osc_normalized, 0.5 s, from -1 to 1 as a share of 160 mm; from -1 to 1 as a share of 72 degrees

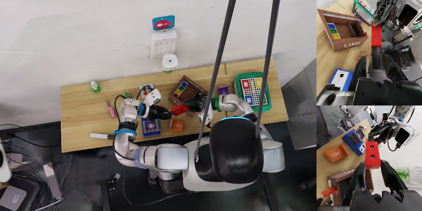R 224 65 151, 2 92 -39, 49 34 81, 29. L 197 140 145, -3 -89 -46, -79 -26 55, 31. Camera -71 178 1220, 27 0 -96, 0 -100 0

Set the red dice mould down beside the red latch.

[0.117, -0.127, -0.030, 0.036, 0.159, -0.071, 1.00, 0.005, 0.215, 0.078, 0.026, -0.023, -0.034, 0.23]
